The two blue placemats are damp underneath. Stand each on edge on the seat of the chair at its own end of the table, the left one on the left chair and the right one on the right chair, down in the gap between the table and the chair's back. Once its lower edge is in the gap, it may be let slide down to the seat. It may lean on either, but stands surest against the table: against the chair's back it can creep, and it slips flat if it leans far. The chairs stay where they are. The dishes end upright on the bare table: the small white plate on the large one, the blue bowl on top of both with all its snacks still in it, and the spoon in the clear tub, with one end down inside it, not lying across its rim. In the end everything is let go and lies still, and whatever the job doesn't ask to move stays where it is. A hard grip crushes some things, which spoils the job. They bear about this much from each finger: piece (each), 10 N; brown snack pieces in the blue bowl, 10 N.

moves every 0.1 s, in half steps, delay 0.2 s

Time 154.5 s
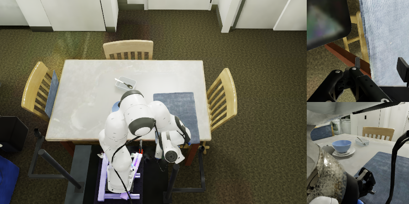C557 R532881411513582556519442580060e477724382

R496496501
R496496501
R497496500
R497496500
R497496500
R497496500
R497496500
R497496500
R497496500
R497496500
R497496500
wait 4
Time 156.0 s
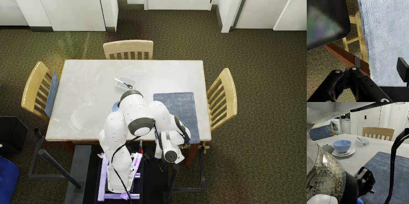C557 R531881412513581557519442579060e477724382

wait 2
R502522511
R507542523
R509556532
R512568535
R513566531
R514558525
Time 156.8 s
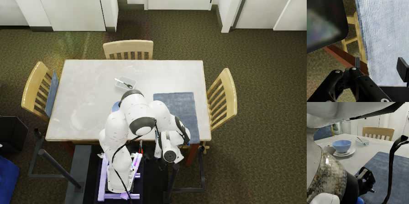C557 R531883414514581558519441578060e479726384

R514546519
R513536515
R513526512
R511522509
R508518509
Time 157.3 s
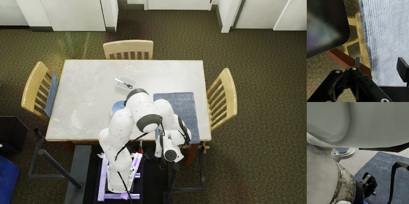C557 R532889417513581557519442579060e484729388

R508518509
R508518509
R507518508
R504514505
R503510503
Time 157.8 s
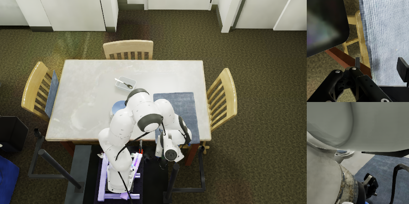C557 R533890418513581557519442579060e485730389

hold
hold
R500494500
R499494498
R499494498
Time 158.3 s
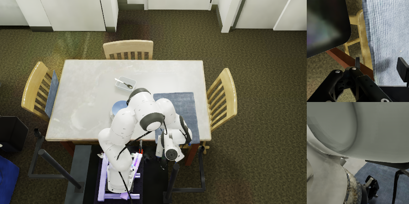C557 R533892418513582556519442580060e487732390

R499494498
R499494498
R499494498
R499494498
R499494498
R499494498
R499494498
R497496497
R497498497
R497500497
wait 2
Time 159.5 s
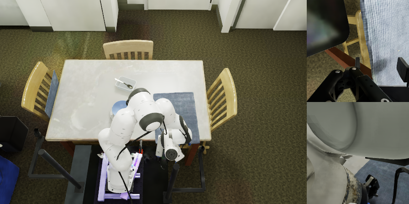C557 R533891418513582557518442579060e486731390

hold
hold
R502500499498500501460
R500500500498500501460
R500498500498500501460
R500498500498500501460
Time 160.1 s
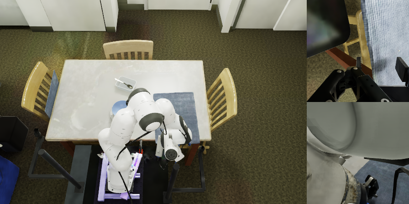C557 R533891418513582556519442579047e486731390

R501466502498500501462
R501436504498500501471
R501388513498500501474
R499350520498500501475
R496324532498502501476
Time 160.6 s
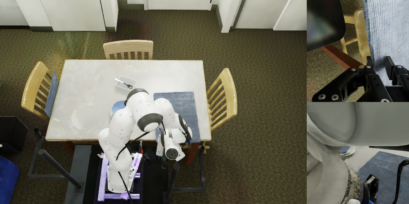C557 R535885419513581557518442579023e479728386

R493310541499502498478
R489310549500502500480
R489314555500502500483
R491324563500504500485
R494332569498504501487
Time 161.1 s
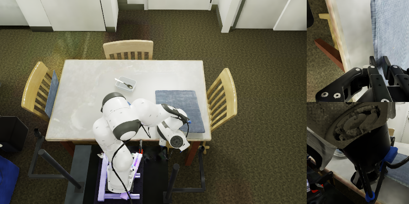C557 R538849427512581557517442580012e453718370

R496342578500504503488
R500350582501502504490
R509354587504502505491
R516356592504502505492
R523360597504498505493
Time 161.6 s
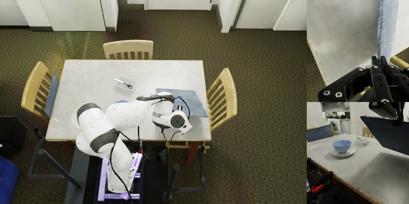C557 R538821440515580558516440578006e436718360

R528362600503494503495
R543364598498482494500
R556366595491470487500
R571378584483454480500
R581390578479446476500
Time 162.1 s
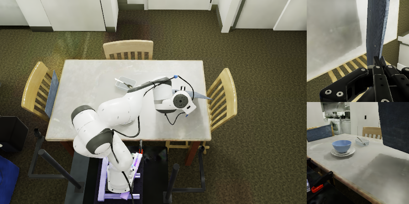C557 R543792456516578561507437578002e433718360

R590404573475438471498
R596414568472434468498
R597424566471432467498
R599430568471430467498
R599444568471430467498
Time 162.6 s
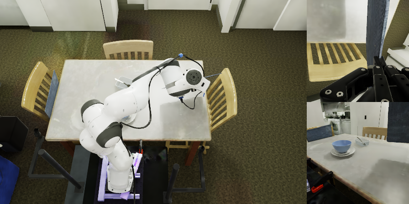C557 R556768465513583555464453580002e446717368

R599456568471430464498
R599472568471430464498
R596486568470430462498
R596502568470430462498
R596514568470430462498
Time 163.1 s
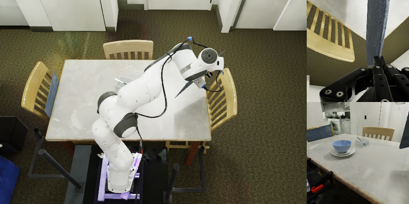C557 R571759473513587547425478562002e461720380

R595526566470430462498
R595532566470430462498
R588536564471434464498
R581536562474438467498
R568532557476446473498
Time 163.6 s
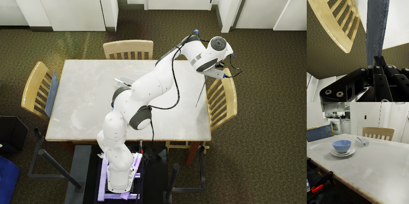C557 R584761480518590540405504532002e474725389

R557528551479454476498
R544522541484466482498
R533520535487474488498
R519516528492482494498
R513514524492488497498
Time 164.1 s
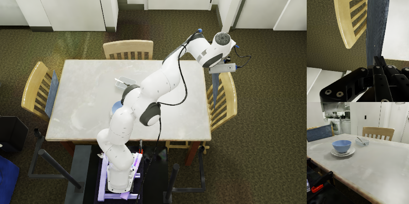C557 R594764486522591536402521507002e483732396

R507516520494490500498
R504516517494492500498
R503518519494494500498
R504518517496494501498
R503516516496496501498
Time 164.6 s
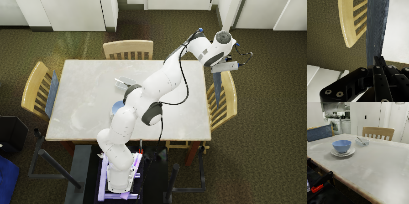C557 R595763486522591535403522504002e484734398

R503512513
R504504507
hold
R497496500
R496496498
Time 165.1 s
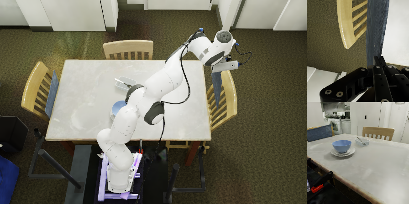C557 R595766489521592534402522501002e486736400

R497498497
R497500497
R497500497
R497500497
R497500497
R497500497
R497500497
R497500497
R497500497
R497500497
R497500497
R497500497
R497502497
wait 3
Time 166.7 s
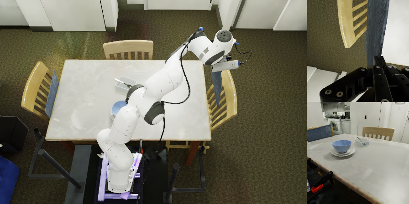C557 R595765488521592534402522501002e487736400

hold
hold
hold
hold
hold
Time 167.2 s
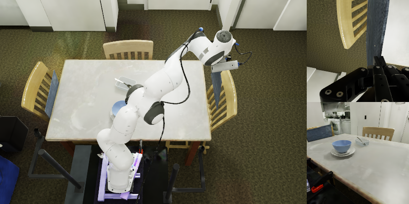C557 R595766488521592534402521501002e486736400

hold
R508534509498500501498
R513570515497500503498
R520614523494502505498
R526644527492502507498
R529660528492502507498
R528662526494502505498
R525660523494502505498
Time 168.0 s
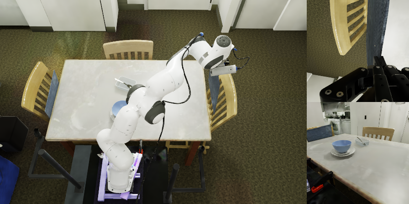C557 R596784490517594530402517501002e488738402

R521654519495500504498
R519650516
R517648514497500503498
R513646512
R513644512
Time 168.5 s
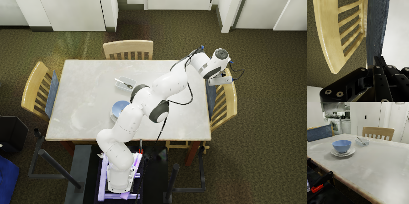C557 R598814493514596526401514502002e492744406

R512642511501498502498
R512640511
R512632511505496503498
R510624512505496503498
R510594515507496505497
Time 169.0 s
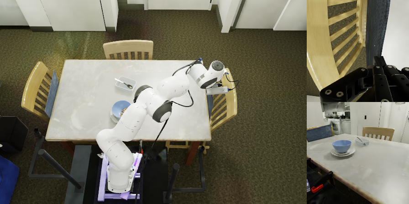C557 R600841492514596523401513503002e496751410

R510568515507496505497
R509544516508496503498
R510528518510496505497
R510520518510498505497
R509518516510498505497
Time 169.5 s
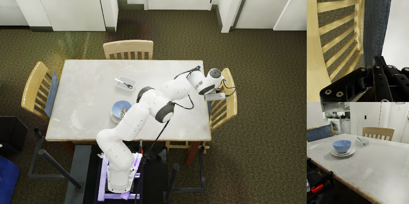C557 R600854492513597522401513502002e499756412

R507516518508496503497
R509514519508496503498
R509512519508496503497
R509512519508496503497
R509512519508496503497
R507510518508498503497
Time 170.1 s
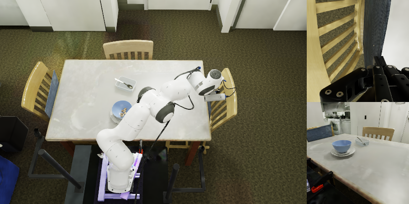C557 R600855492513597523401513502002e500757412

R506508513
R505502509
R503502503
hold
hold
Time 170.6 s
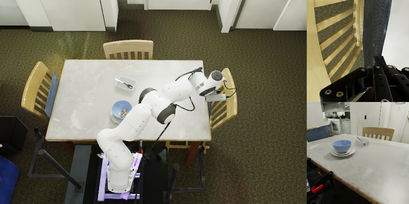C557 R601856495511596527401511501002e501759412

R499502496
R499502496
R499502496497500500538
R499502496497500500538
R499500496497500500535
R500496497497500500526
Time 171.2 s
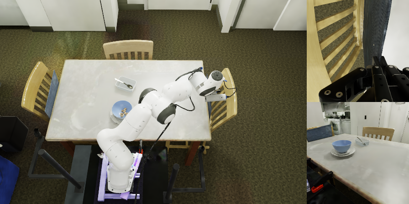C557 R601857495511596527401511501018e501759412

R496462490499500498517
R494432481499500498508
R489410472
R481396466
R476402463
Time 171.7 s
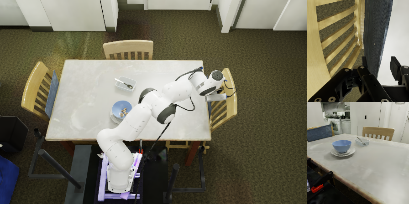C557 R602852494512595527401512502040e500757411

R472416461
R473440463
R473460465
R477480470
R478492474
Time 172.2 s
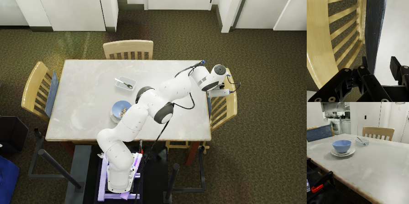C557 R601836492512595528401512502040e497751408

R480496477
R482496479
R483494480
R484492479
R487492482
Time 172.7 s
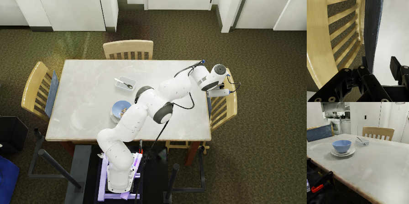C557 R600836491511595528401511502040e496749407

R490494485
R492498491
R496502495
hold
R503504503
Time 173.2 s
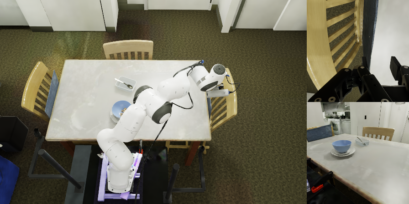C557 R598835488511596526401511501040e495747407

R504502505
R505500506
R505500506
R505500506
R505500506
R505500506
R505500506
R505500506
R507500505
R504502505
R504502505
R503504503
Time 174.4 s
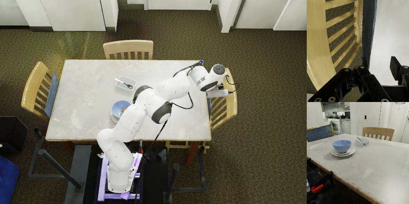C557 R598835488511596526401511501040e495746406

R503504503
hold
hold
hold
hold
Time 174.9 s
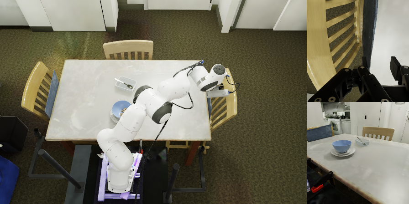C557 R599836489511596526401511501040e495747407

hold
hold
hold
hold
hold
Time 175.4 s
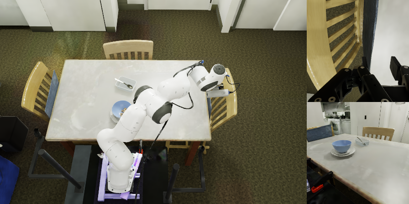C557 R599836489511596526401511501040e495747407

hold
hold
hold
hold
hold
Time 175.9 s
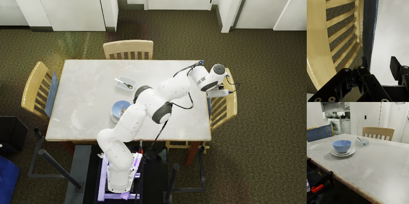C557 R599836489511596526401511501040e495747407

hold
hold
hold
hold
hold
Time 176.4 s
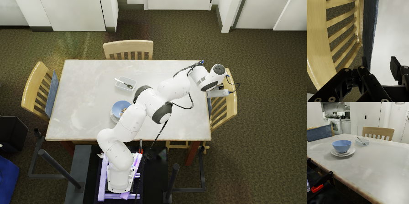C557 R599836489511596526401511501040e495747407

done
